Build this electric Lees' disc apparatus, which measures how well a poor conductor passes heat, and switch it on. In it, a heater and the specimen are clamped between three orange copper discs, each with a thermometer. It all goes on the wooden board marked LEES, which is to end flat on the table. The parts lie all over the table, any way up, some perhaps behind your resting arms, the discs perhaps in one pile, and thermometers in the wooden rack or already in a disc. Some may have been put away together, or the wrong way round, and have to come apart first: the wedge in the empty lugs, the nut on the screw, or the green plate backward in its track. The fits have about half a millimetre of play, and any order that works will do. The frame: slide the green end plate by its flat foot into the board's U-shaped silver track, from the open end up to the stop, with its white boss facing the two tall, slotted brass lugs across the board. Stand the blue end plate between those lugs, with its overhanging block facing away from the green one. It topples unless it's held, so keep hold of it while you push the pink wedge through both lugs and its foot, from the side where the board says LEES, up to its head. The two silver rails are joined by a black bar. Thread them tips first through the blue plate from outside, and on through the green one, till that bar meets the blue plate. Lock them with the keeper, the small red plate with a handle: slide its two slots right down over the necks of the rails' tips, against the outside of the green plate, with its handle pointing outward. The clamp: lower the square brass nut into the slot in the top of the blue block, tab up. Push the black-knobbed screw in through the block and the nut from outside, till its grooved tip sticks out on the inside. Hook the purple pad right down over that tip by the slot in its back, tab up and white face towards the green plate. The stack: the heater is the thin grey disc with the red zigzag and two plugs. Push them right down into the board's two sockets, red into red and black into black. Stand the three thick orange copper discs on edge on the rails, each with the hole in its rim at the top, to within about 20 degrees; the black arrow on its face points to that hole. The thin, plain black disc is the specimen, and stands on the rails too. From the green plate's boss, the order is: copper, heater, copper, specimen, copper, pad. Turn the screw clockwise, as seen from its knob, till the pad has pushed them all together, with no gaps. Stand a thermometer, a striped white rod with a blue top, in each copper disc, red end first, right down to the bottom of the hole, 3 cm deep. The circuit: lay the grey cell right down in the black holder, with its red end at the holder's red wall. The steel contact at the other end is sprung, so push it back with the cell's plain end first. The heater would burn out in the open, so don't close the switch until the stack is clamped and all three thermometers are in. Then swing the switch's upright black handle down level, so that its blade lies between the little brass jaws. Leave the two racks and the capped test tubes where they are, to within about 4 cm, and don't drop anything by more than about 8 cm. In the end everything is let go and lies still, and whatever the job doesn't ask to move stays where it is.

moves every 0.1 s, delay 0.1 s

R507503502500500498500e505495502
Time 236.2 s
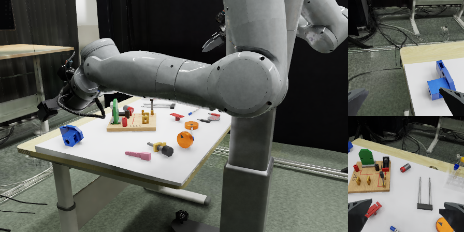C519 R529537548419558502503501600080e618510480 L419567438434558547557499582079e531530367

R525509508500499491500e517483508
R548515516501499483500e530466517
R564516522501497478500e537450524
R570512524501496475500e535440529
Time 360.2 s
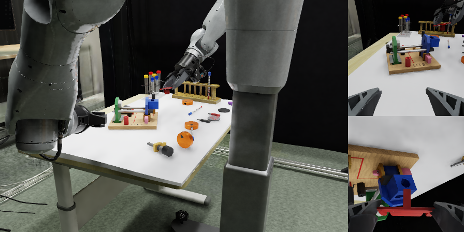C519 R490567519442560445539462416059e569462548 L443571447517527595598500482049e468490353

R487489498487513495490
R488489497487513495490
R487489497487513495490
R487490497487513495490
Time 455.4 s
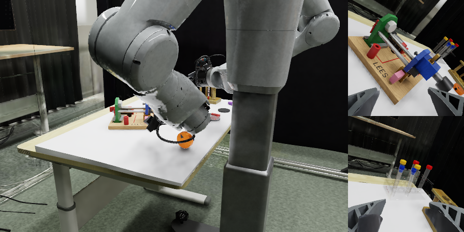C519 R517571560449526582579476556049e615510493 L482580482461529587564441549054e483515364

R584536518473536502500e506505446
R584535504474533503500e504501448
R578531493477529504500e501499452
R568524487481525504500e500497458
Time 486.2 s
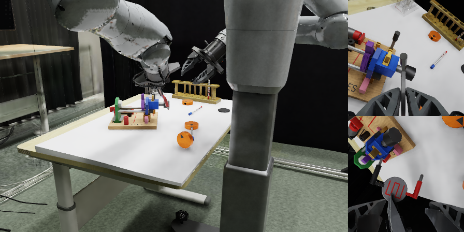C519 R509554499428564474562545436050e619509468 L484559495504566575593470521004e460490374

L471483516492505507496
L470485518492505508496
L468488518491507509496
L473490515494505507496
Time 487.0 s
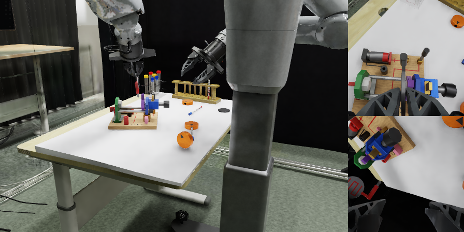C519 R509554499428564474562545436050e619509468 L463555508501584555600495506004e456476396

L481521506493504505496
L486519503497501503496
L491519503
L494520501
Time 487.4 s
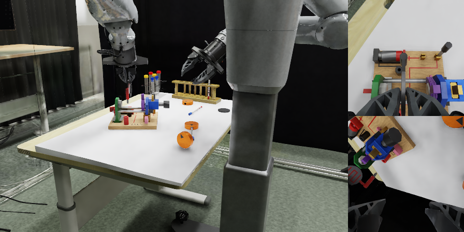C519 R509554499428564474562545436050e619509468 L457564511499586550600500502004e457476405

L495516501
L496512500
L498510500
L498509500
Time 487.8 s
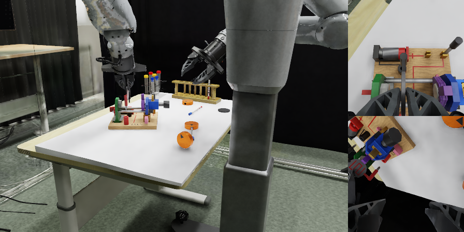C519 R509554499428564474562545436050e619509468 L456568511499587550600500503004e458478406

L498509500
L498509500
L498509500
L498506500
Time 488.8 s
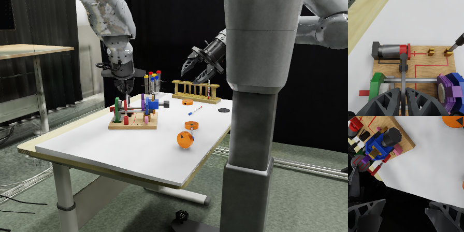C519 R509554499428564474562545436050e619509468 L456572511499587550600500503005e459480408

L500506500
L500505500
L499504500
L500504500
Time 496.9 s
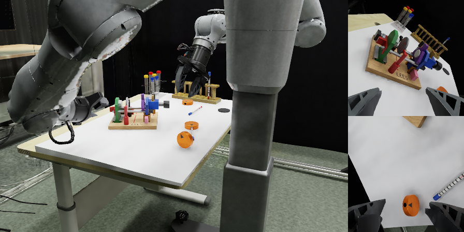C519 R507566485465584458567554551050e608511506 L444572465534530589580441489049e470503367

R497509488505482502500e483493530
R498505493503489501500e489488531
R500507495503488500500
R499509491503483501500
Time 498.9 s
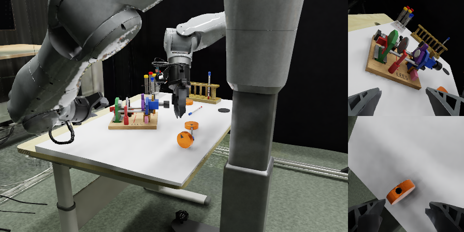C519 R505580469501587450482549585050e568498537 L444572465534530589580441489049e470503367

R499504496499487502500e476490505
R499503498500492501500
R499503499500493501500
R500503497499491501500
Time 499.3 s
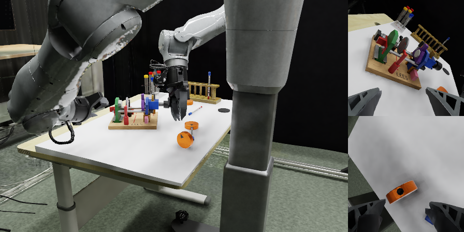C519 R504582467507586450467549580050e560495538 L444572465534530589580441489049e470503367

R500503497499490501500e479489503
R499503497499492501500e477486504
R498503500500491502500
R499503499499491502500
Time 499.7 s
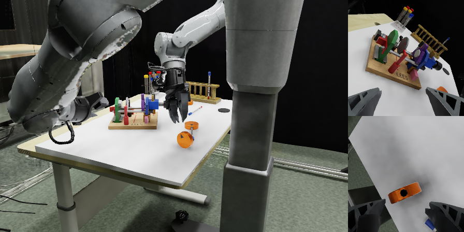C519 R504583466511585449456550575050e553492539 L444572465534530589580441489049e470503367

R499502497499491501500
R500503497499491501500e478488500
R499502498499494501500e481486501
R500502502500492501500
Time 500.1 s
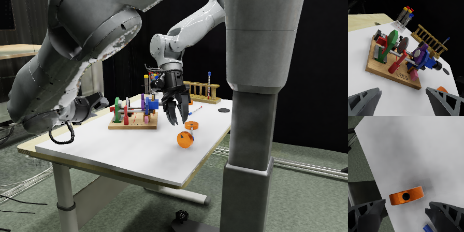C519 R504584465516585449447551568050e547489538 L444572465534530589580441489049e470503367

R499502499498490502500
R499502497497488502500
R500502499499492501500e483490497
R500502499498490502500e481489496
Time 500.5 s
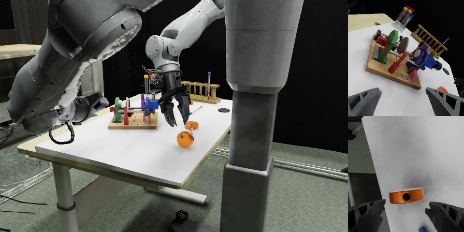C519 R504584463521583449437551558050e540486537 L444572465534530589580441489049e470503367

R500503499497485503500
R499502500498489501500
R499501500499496500500
hold
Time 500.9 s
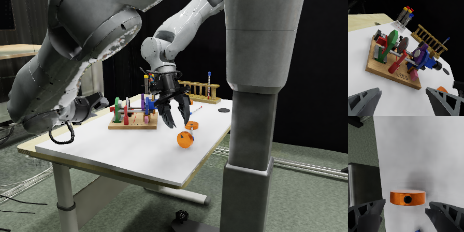C519 R504585463525582449430552549050e536484535 L444572465534530589580441489049e470503367

hold
hold
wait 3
R502505498501500500518
R504510495501500501518
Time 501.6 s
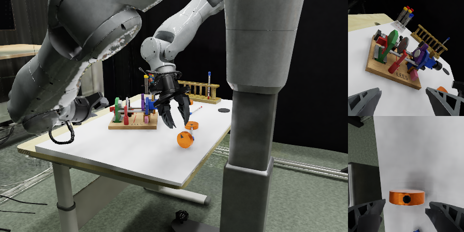C519 R504585463525583450430551549057e535485535 L444572465534530589580441489049e470503367

R505511493500500501510
R505511492
R504512493
R504511493
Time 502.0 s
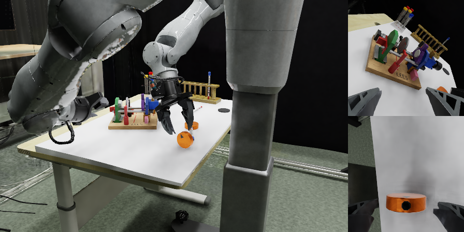C519 R505590460524583450429551549067e535487534 L444572465534530589580441489049e470503367

R504510494
R503508495
R502507496
R501505497
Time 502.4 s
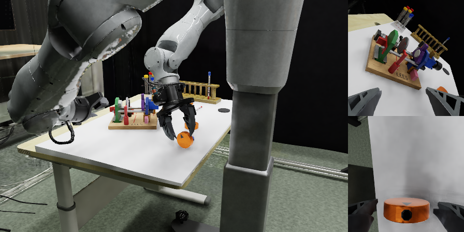C519 R506593458524583450429551549067e535490532 L444572465534530589580441489049e470503367

R502504497
R501503499
Re496497499
R500500500500500500460e496497499
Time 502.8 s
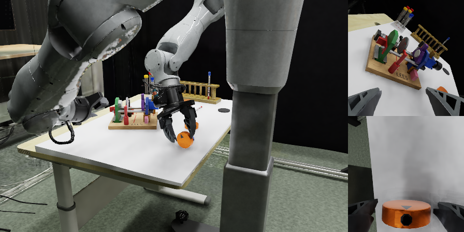C519 R507594458525583449429551549067e534490532 L444572465534530589580441489049e470503367

R499500501501500500460
R499500500501500500460
R500500499500500500460
R500500500500500500460
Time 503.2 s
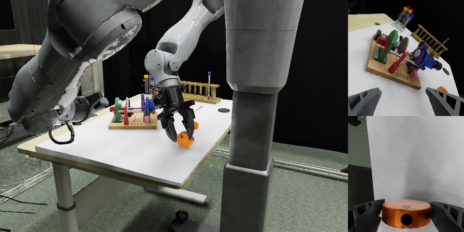C519 R507594458525583450429551549052e533490532 L444572465534530589580441489049e470503367

R500500500500500500460
R500496500
R500492500
R499487499
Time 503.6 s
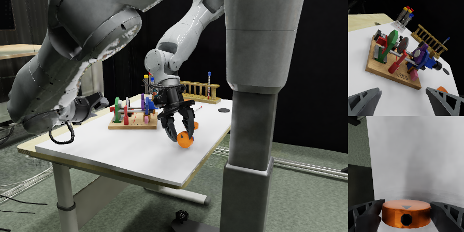C519 R507593458525583450429551549052e534489532 L444572465534530589580441489049e470503367

R499483498
R498478498
R498475499
R497483499
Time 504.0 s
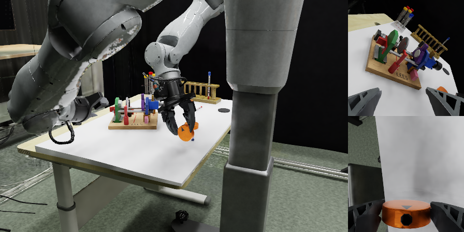C519 R507585458525583450429551549052e535486534 L444572465534530589580441489049e470503367

R498492499
R500498499
R500498499
R499498499
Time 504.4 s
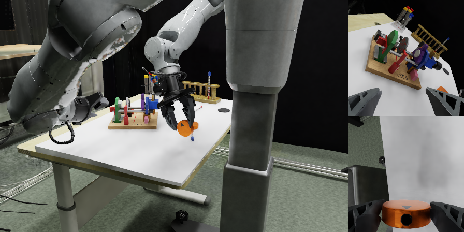C519 R507585458525583450429551549052e535485535 L444572465534530589580441489049e470503367

R499498498
R499498498
R499498498
R499498498
R499498498
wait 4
R497500502501501501490e500499501
R486499506502505502490e500496501
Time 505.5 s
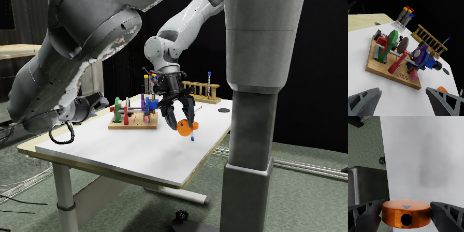C519 R506584458524583450429550550052e535484535 L444572465534530589580441489049e470503367

R472498512504510504490e498492502
R458496521507514506490e497488503
R449493529509517508490e496484504
R442490537510520509490e496481504
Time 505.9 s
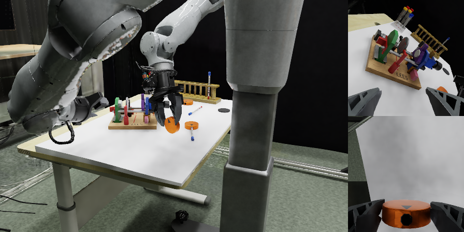C519 R492582464509588454437541566052e534480536 L444572465534530589580441489049e470503367

R439485545511522509490e496479504
R440481551512523508490e496478504
R443477555513524507490e496478503
R449474557513523506490e497478503
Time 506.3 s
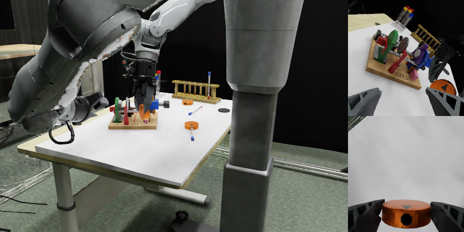C519 R468575482486594470460522589052e533472537 L444572465534530589580441489049e470503367

R457471557512522505490e499478503
R466471554511521504490e500479502
R475473549510518503490e500481502
R482476540509515502490e501485501
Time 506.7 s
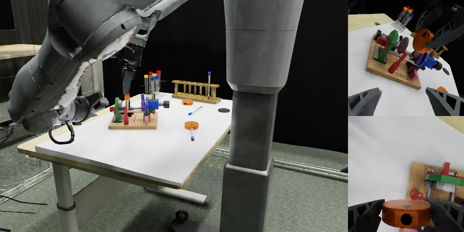C519 R455565502476597490487507599052e532465538 L444572465534530589580441489049e470503367

R487481531507511502490e501489501
R492488519503506501490e501493501
R496494510501503501490e501496500
R499499506
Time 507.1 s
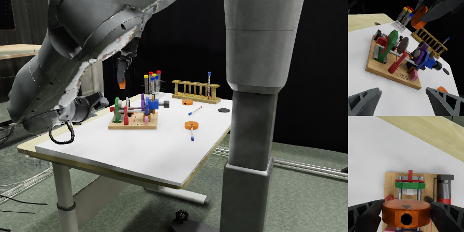C519 R451559510474597498497501600052e532461538 L444572465534530589580441489049e470503367

R500500504
R500500503
R499500503
R499500503
R499500503
R499500503
R499500503
R500500502
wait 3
R500502501
R500503501
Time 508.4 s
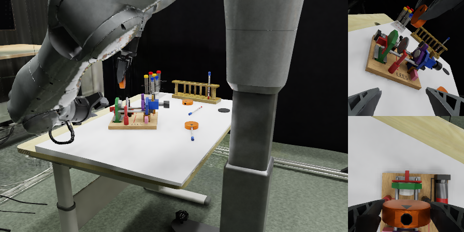C519 R451559511474596499497501600052e532461538 L444572465534530589580441489049e470503367

R500505500
R500505500
R501505499
R501505499e495496497
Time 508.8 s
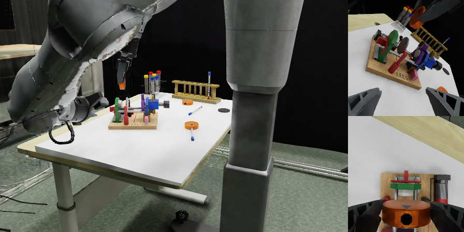C519 R451561511474596499498501600052e532461538 L444572465534530589580441489049e470503367

R501505499e494495497
R500504501
R499503501
R499504500
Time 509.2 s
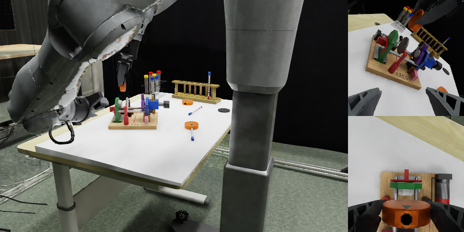C519 R451562511474596499497501600052e531460538 L444572465534530589580441489049e470503367

R500505499
R501505499
R501505499
R500505499
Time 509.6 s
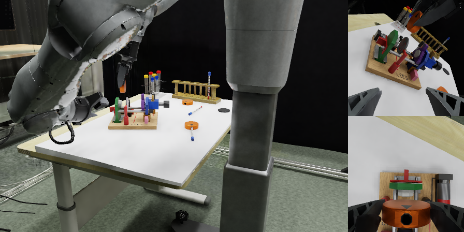C519 R451564511474596499497501600052e530461537 L444572465534530589580441489049e470503367

R500505499
R500505499
R500505500
R500505500e496498497
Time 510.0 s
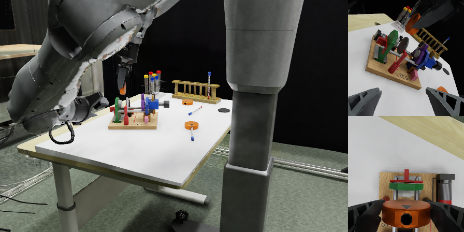C519 R451566511474596499497501600052e530462537 L444572465534530589580441489049e470503367

R501505500e495498497
R500504500
R500503500
R500504499
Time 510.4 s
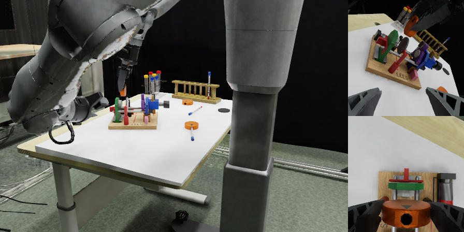C519 R451567511474596499498501600052e529461536 L444572465534530589580441489049e470503367

R501505499
R500504499
R500504500
R500504500
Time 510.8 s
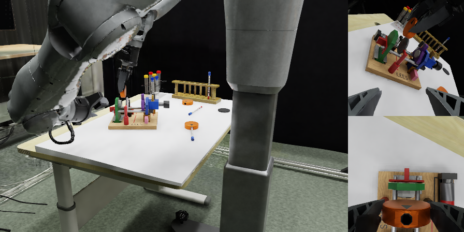C519 R451568511474596499497501600052e529462536 L444572465534530589580441489049e470503367

R501504500
R502504499
R502503499
R502503499
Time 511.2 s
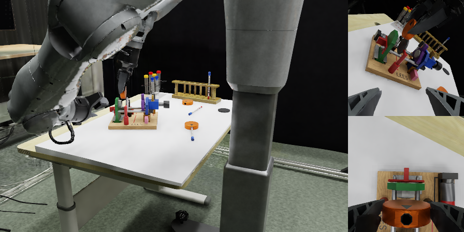C519 R452569511474596499498501600052e528463536 L444572465534530589580441489049e470503367

R501504499
R501505499
R501505500
R501504500
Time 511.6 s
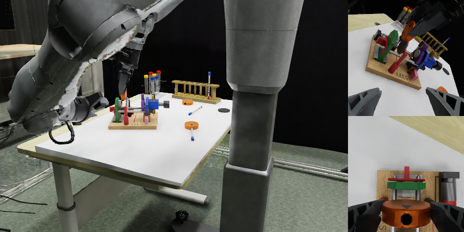C519 R452570511474596499497501600052e528463536 L444572465534530589580441489049e470503367

R500504500
R500504499
R500504499
R500505499
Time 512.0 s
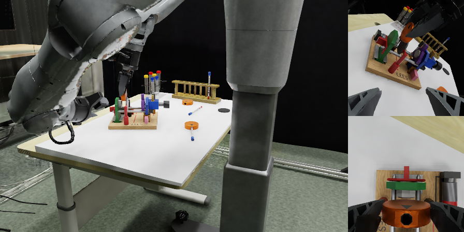C519 R452572511474596499497501600052e528464536 L444572465534530589580441489049e470503367

R500505500
R501505500
R500505500
R500504499
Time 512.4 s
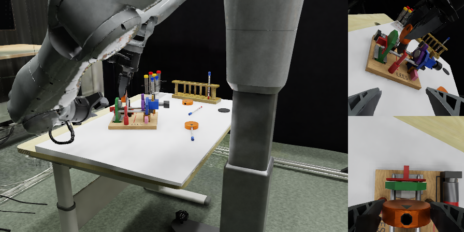C519 R452573511474596499497501600052e528465536 L444572465534530589580441489049e470503367

R500504499
R500504499
R500505499
R500505499
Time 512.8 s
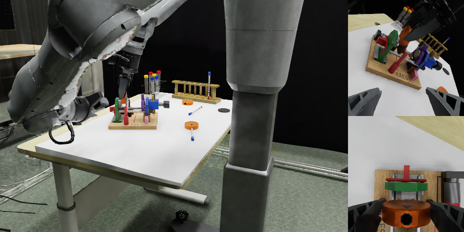C519 R452574511474596499497501600052e527465535 L444572465534530589580441489049e470503367

R501505500
R501505500
R500505500
R500505499
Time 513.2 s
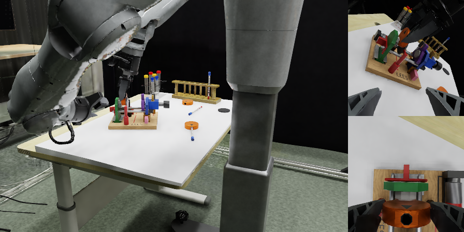C519 R452576511474596499498501600052e527466535 L444572465534530589580441489049e470503367

R500505499
R501504499
R500504500
R500505500
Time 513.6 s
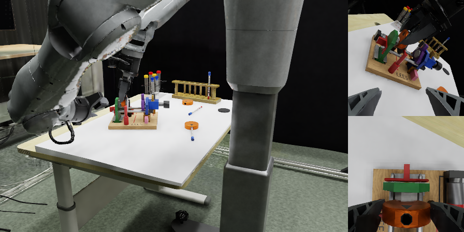C519 R452577511474596499497501600052e526467534 L444572465534530589580441489049e470503367

R500505500
R501505499
R500505499
R501505499
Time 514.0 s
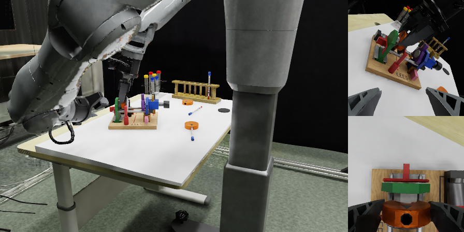C519 R452579511474596499498501600052e526468534 L444572465534530589580441489049e470503367

R500504499
R500504499
R500504500
R501504500
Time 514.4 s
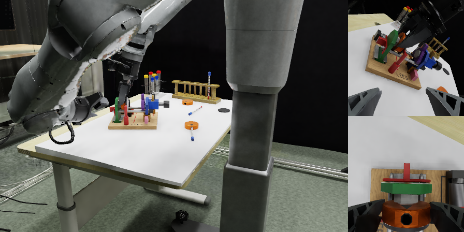C519 R452580511474596499497501600052e526469534 L444572465534530589580441489049e470503367

R501504500
R500503499
R500502500
hold
